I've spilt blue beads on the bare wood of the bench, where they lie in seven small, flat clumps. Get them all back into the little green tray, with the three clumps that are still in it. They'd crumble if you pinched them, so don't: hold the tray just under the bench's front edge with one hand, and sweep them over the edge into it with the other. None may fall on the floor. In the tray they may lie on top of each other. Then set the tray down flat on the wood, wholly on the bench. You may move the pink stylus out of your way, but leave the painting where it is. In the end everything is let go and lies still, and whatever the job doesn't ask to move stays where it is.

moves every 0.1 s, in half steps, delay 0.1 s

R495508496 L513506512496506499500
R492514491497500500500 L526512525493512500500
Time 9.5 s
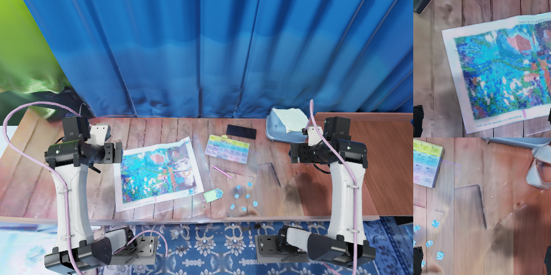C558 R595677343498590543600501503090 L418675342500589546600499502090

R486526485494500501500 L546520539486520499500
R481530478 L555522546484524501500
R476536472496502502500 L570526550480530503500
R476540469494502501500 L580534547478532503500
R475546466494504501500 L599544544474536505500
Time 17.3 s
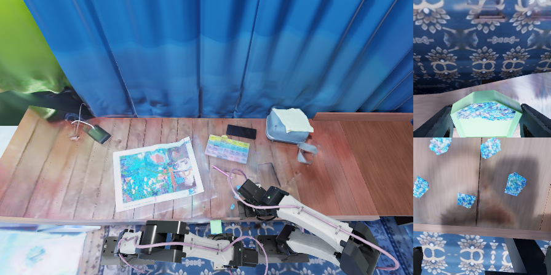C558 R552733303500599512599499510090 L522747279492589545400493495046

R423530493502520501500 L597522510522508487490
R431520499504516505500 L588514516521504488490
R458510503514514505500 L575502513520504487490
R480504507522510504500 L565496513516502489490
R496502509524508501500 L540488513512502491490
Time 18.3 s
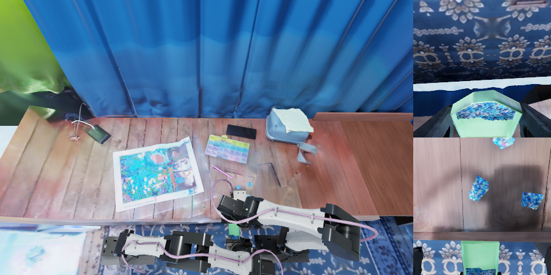C558 R539737302497598520600502502090 L537756281495581558400495498046

R512506504506502495500 L514480501502500491490
R510504503504502495500 L514482501500500493490
R507502500 L513484500500500493490
R504502501 L511486498499500494490
R504502501 L506488499
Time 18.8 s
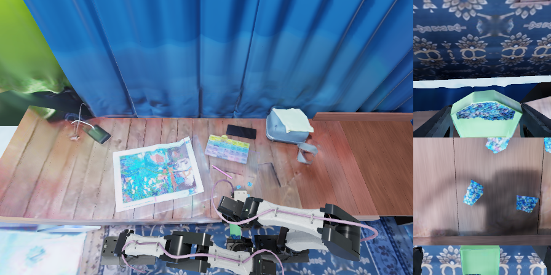C558 R540737302499597523600500501090 L538755282496581559400497498046

L506490499
L506490499
L506490499
L506490499
L506492499
L503496500
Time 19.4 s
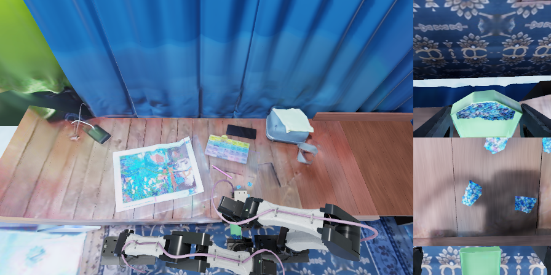C558 R540737302500597523600500501090 L539753281498581559400498498046

hold
hold
hold
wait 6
R487508528500476500460 L506508499
R471514558500452500460 L513512500
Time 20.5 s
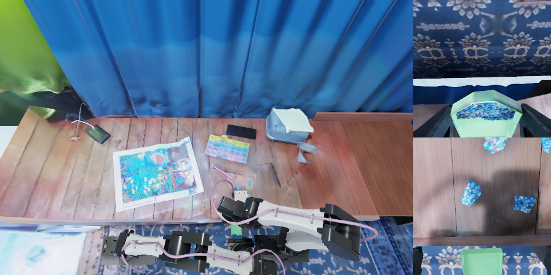C558 R541738304500597522600498506061 L540753281498581558400499498046

R457520585500434503460 L522514501
R438518596501422506460 L520520503
R425508594503422512470 L505532506501500508490
R421502589505428514489 L488542509502502514490
R441506553506446515500 L480544510502502517490
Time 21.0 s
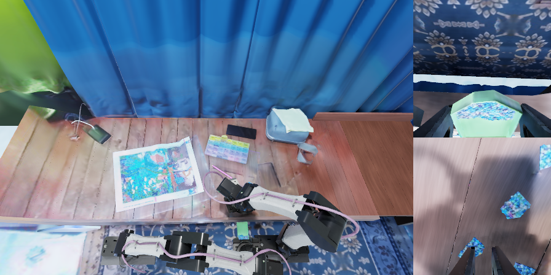C558 R536744319496598518591496541012 L546750280503582558400505499046

R460514523505466514500 L481540508502502514490
R482520494504480511500 L481540508502500514490
R498530476501490508500 L481540508502500514490
R508520463501494508500 L481540508502500514490
R509508457503496510500 L484534508502500511490
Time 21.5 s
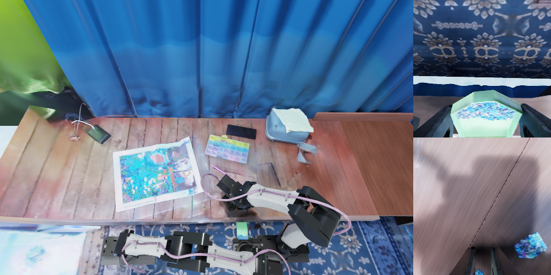C558 R536747319490597522587498550011 L544754281500581558400501499046

R521506446498506506500 L490518507501500508490
R533508440496518502500 L495504504
R539508434493530500500
R544508428490538497500
R548508416486546495500
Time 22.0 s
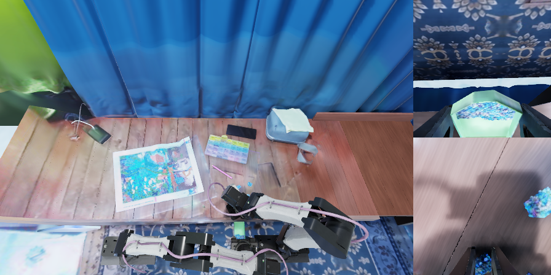C558 R539747309488597523590501544011 L543755282498581558400498499046

R552508407483550492500
R545494416471550488500
R539480431461550486500
R542466494474570491500
R543456547492588497500
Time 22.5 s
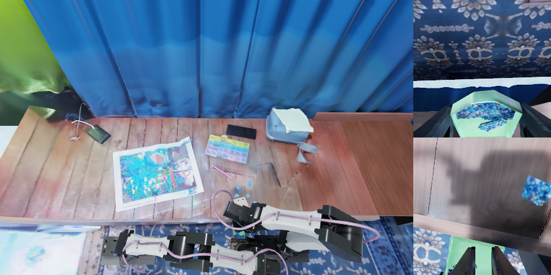C558 R546745296499599511598499519011 L543755282498581558400498499046

R550464590510602497500
R553470609520604497500
R547484610524592495500
R544494605524582495500
R520508567520554497500
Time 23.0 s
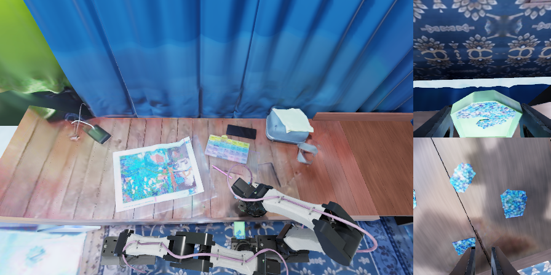C558 R557742313511598514590496457011 L543755282498581558400498499046

R499514539516530502500
R481516516513514502500
R477520500510508503500
R481526488509506502500
R486528485506506502500
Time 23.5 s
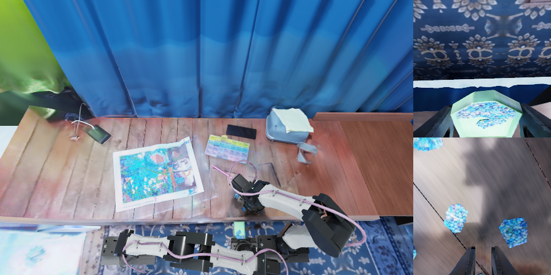C558 R556746315514598516585497447011 L543755282498581558400498499046

R478518473506504502500
R468508463506502502500
R457506443501482506500
R459504432494464508500
R465506414487450508500
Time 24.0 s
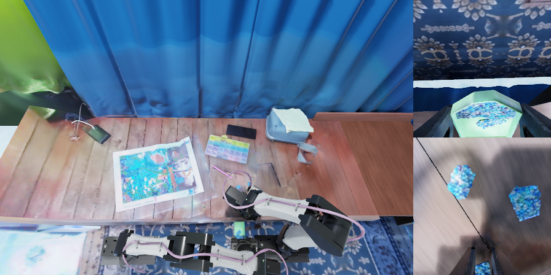C558 R550747307512596524591499458011 L543755282498581558400498499046

R465508399481444508500
R471492411468448509500
R479478427457458508500
R486460485469466504500
R482444537489466504500
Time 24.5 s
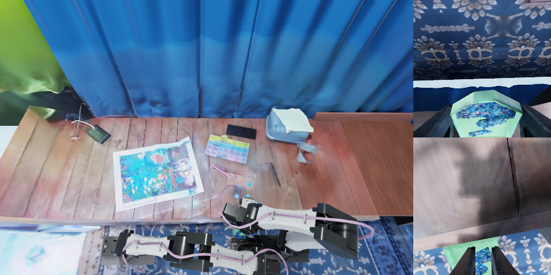C558 R546745295504599510599498485011 L543755282498581558400498499046

R480440567505466504500 L501500498
R483442572512466501500 L501500496
R490460547516472499500 L500500497
R494476528520482497500
R498486513518488499500
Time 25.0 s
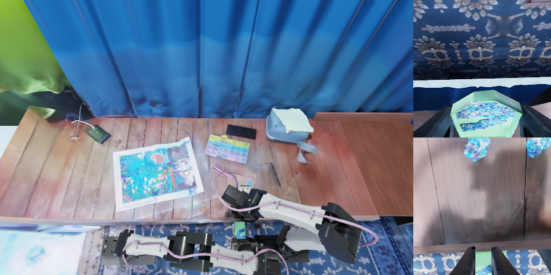C558 R544737306500599515600500499011 L544755282498581558400499499046

R497488510517494500500
R498492509514498501500
R497494510512500501500
R496494509508500503500
R494494508508500503500
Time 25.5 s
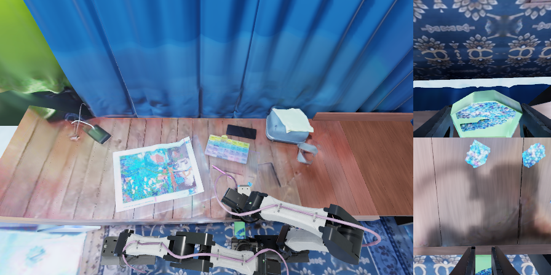C558 R544737306502598520600498502011 L543755282498581558400498499046

R494494508506500505500
R494496508505500504500
R496498505
R496498502
hold
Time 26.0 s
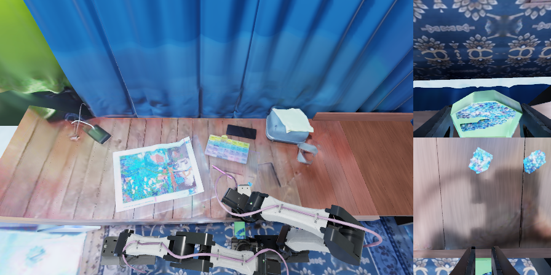C558 R544736307500597523600500502011 L543755282498581558400498499046

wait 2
R488510566500480500500
R476522632500458500500
R465526674499446502500
R444522678501434508500
R446518612503442512500
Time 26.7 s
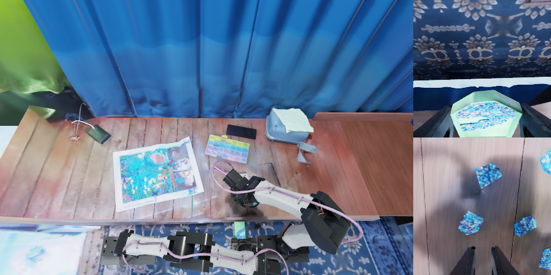C558 R544741329501598520599496514011 L543755282498581558400498499046

R460522550504456511500
R480526497500472507500
R491532478496482505500
R494534471496488505500
R494532471498492506500
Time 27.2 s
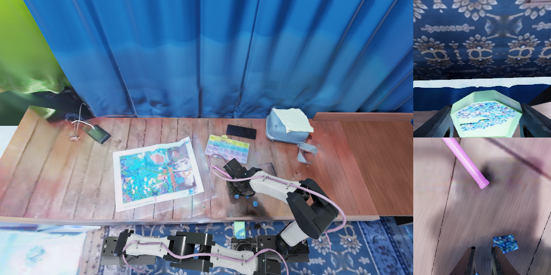C558 R542746333496597522595497530011 L543755282498581558400498499046

R499518462498494506500
R503508452500496507500
R512508437495512506500
R523508430492528504500
R522508427492542504500
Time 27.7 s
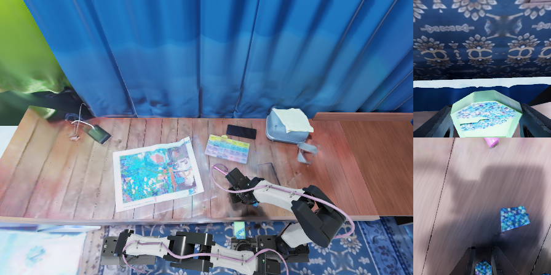C558 R543747325493597525596499528011 L543755282498581558400498499046

R525508426492552501500
R522508424493548500500
R521508426494544498500
R520508423491532496500
R520508420488524496500
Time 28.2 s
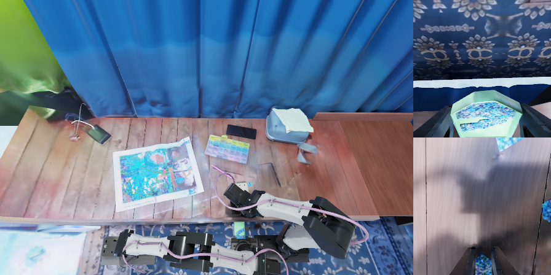C558 R544747312496597526600502507011 L543755282498581558400498499046

R521508408486516495500
R521508398482512494500
R520494410469510494500
R518480429456510492500
R546470482468552493500
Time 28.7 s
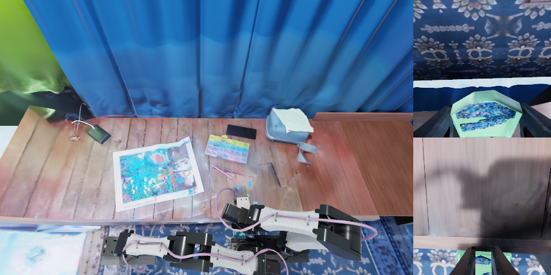C558 R545747296498599516600501504011 L543755282498581558400498499046

R568464526484590495500
R595468553497618490500
R605474561502628487500
R611482573508632486500
R615490583511632486500
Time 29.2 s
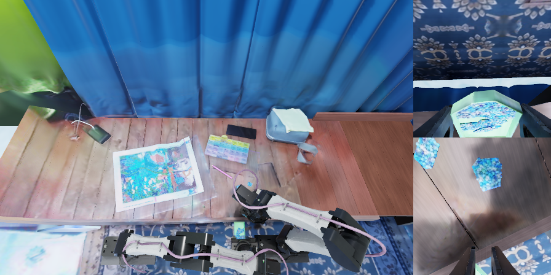C558 R560741307509599511579499438011 L543755282498581558400498499046

R605498576511614486500
R587500565508594486500
R543510539506556492500
R509518522505530496500
R488524506504514498500
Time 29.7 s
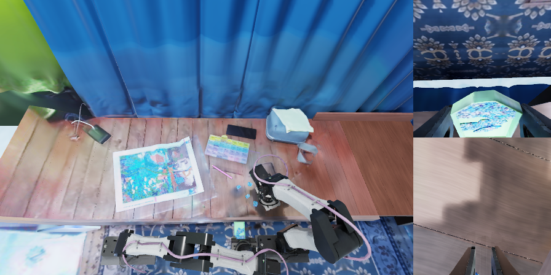C558 R574743318521597507532499405011 L543755282498581558400498499046

R481528498501508498500
R478530489
R479532484
R469522482
R457512481
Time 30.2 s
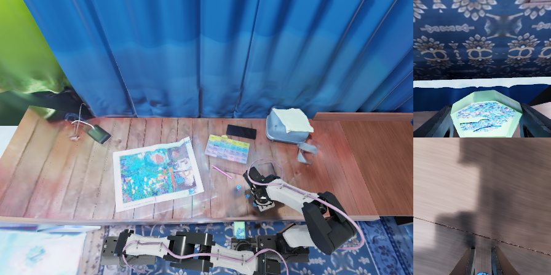C558 R570747318523597509531501405011 L543755282498581558400498499046

R445506477496486499500
R435506474493470502500
R435506467492454504500
R438506463490444503500
R442506457490438503500
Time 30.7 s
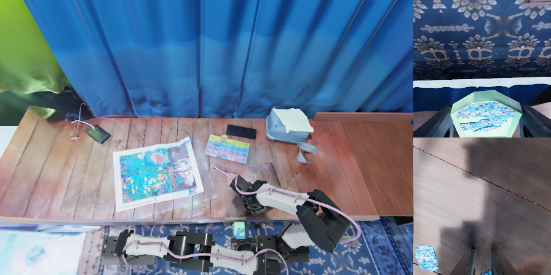C558 R558747314522596515552502414011 L543755282498581558400498499046

R447506453490434503500
R455506444490428503500
R459506437489424502500
R462506424486420502500
R463508412482420501500
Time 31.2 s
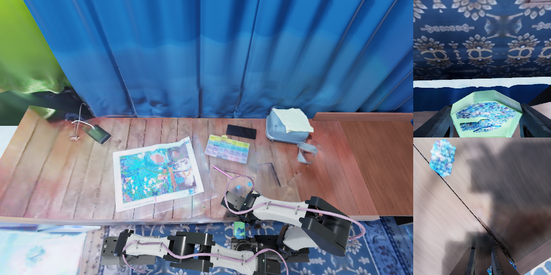C558 R548747304511597522585502447011 L543755282498581558400498499046

R471494421471430506500
R481480436458440506500
R505462514470448503500
R522448581485450496500
R529444619500450497500
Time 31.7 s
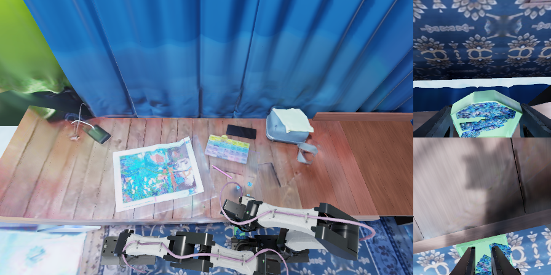C558 R546743302501599512598502478011 L543755282498581558400498499046

R529448622505444494500
R519468572508452493500
R509486532510462493500
R502498501510474493500
R500500497512484497500
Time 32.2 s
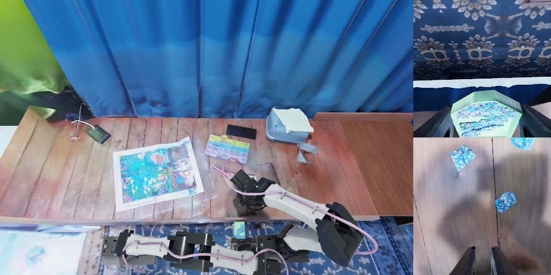C558 R550736317500598519600500498011 L543755282498581558400498499046

R500500500508492499500
R499500504506496499500
R499500504
hold
hold
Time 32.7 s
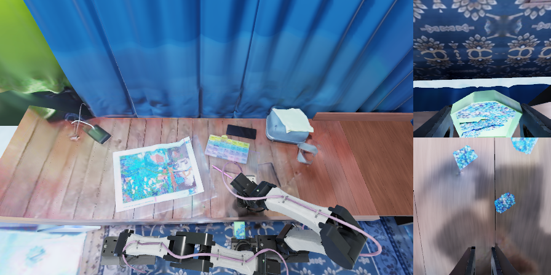C558 R550736317500597523600500500011 L543755282498581558400498499046

hold
hold
hold
R527514538500534500500
R553526577500570500500
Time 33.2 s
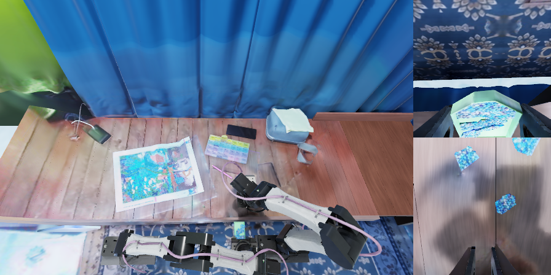C558 R552737319502597522600499495011 L543755282498581558400498499046

R569536604500592500500
R567532615503594502500
R527522580508562506500
R502520541508534506500
R484524498506516505500
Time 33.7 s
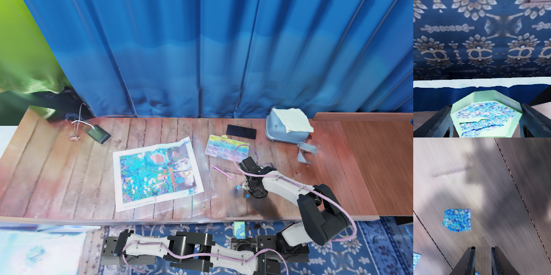C558 R562744333512597519589498454011 L543755282498581558400498499046

R479532474503510502500
R478528456500508500500
R475516449500508500500
R475506446500504500500
R476506432496498502500
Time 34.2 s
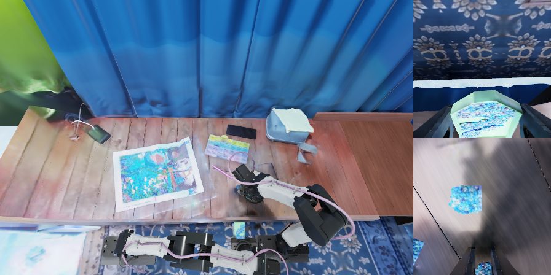C558 R556747326512597523590500455011 L543755282498581558400498499046

R479506427493494502500
R482506424492494501500
R485506424492492501500
R487506423491492498500
R490506420488492499500
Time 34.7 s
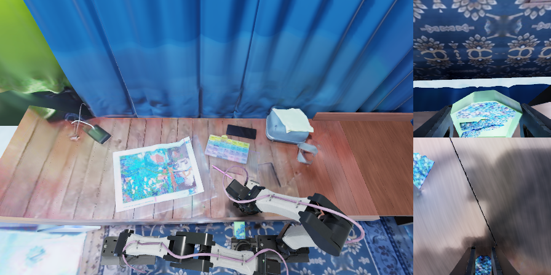C558 R549747314507596526594502466011 L543755282498581558400498499046

R489506417487492498500
R491506406484486498500
R492508394481480498500
R497494408467478500500
R501480426456478499500
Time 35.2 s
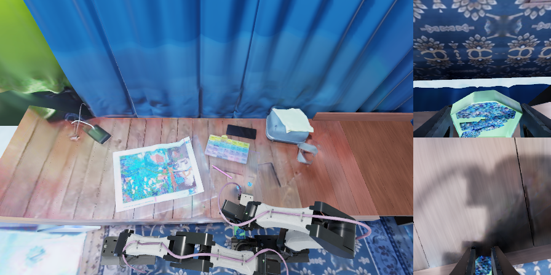C558 R544747298501598521599503485011 L543755282498581558400498499046

R510468517470486497500
R504458595487488498500
R505462654502488497500
R504472668509480494500
R505488674512476494500
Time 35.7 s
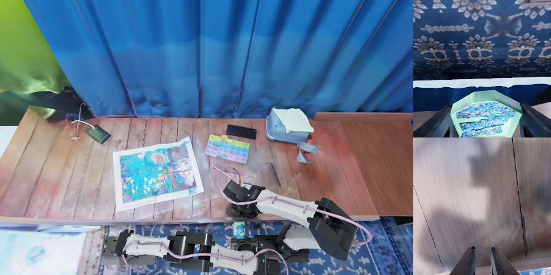C558 R545741316501599514599501485011 L543755282498581558400498499046

R501494683515476496500
R497500665514480498500
R495500644516482499500
R493510582510486500500
R495520536507490500500
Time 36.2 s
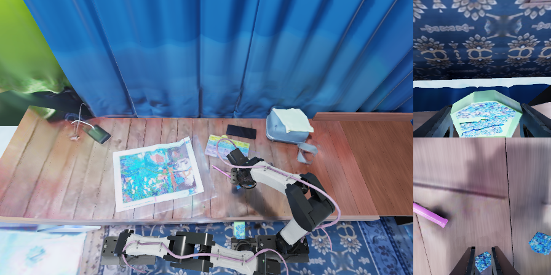C558 R546742345501598522600500494011 L543755282498581558400498499046

R497526500503494500500
R500530487
R501532478
R498532476
R495520466
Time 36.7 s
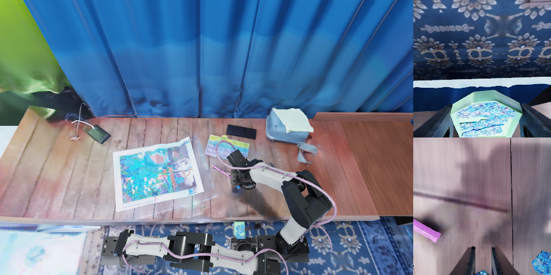C558 R547747342502598522600499497011 L543755282498581558400498499046

R495508456
R495506434
R498506416495504504500
R503508410493506502500
R507508410492508501500
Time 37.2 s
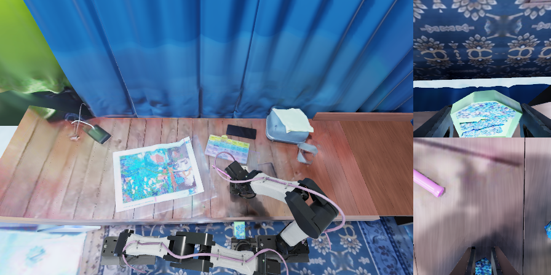C558 R545747330500596527600500500011 L543755282498581558400498499046

R507508410492508501500
R510506410491510498500
R511506408491510498500
R514508408491512498500
R516506412490512497500
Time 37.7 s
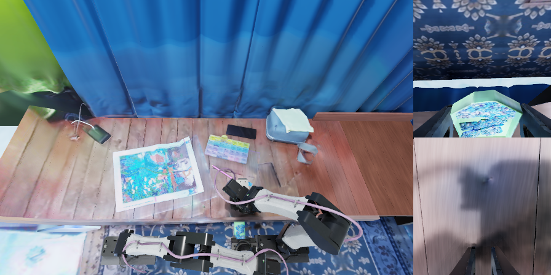C558 R544747315498596526600502501011 L543755282498581558400498499046

R517506413488514496500
R519508407485512494500
R519508402482510494500
R517494413469508494500
R518480426456508495500
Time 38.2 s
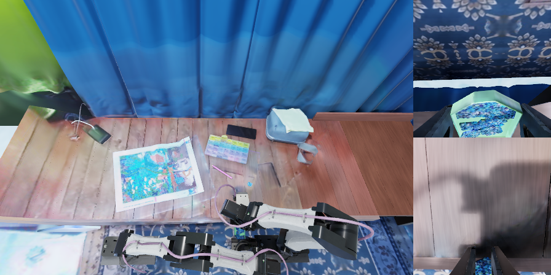C558 R543747298497598521600502504011 L543755282498581558400498499046

R531460516469508494500
R534444598487504498500
R540440644501498498500
R541446643505486496500
R525468584508480496500
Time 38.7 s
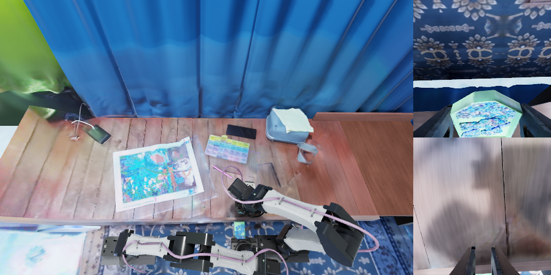C558 R551737318499599516600502494011 L543755282498581558400498499046

R512486537511480496500
R504496505511484496500
R499496502511492498500
R499496504508496499500
R498496506507500500500
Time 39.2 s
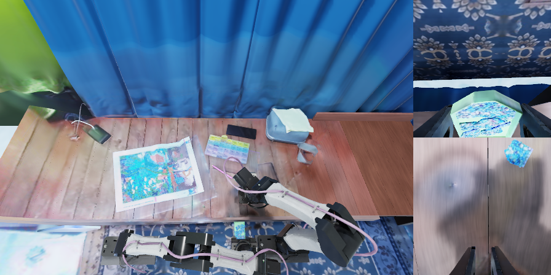C558 R552736320500598521600500502011 L543755282498581558400498499046

R499498504
hold
hold
hold
hold
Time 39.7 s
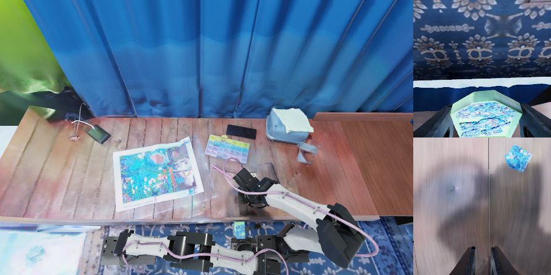C558 R552736321500597523600500502011 L543755282498581558400498499046

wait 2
R521508543500522500500
R540514587500542500500
R554520625500556500500
R552516644503558502500
R540510634506548505500
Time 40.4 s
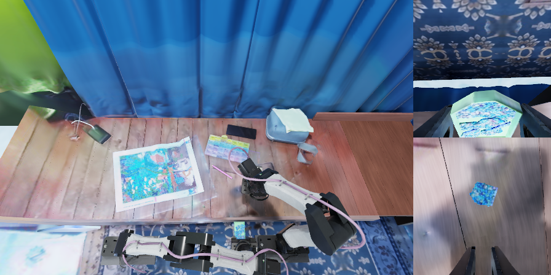C558 R560740335507598520597498477011 L543755282498581558400498499046

R536508616505542504500
R520516567503526502500
R506526529502514501500
R495530496
R493536482
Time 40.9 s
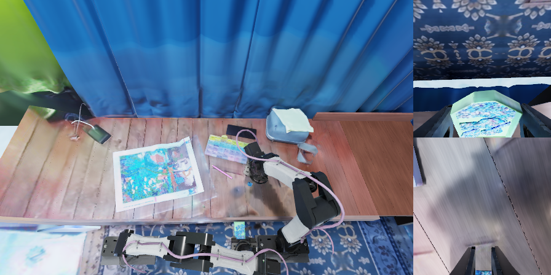C558 R564743348509597522592500460011 L543755282498581558400498499046

R492538474
R490536473
R486526465
R481516456
R477506443500500500500
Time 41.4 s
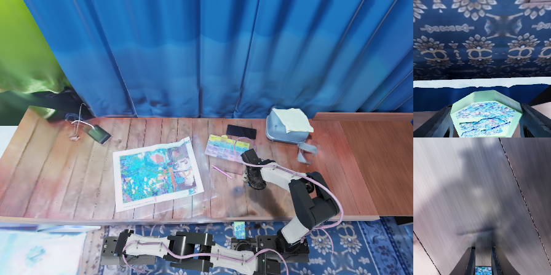C558 R561747343510597522592500460011 L543755282498581558400498499046

R475506426496496502500
R478506419494496501500
R479506417494496501500
R481506416494496498500
R483506415494496498500
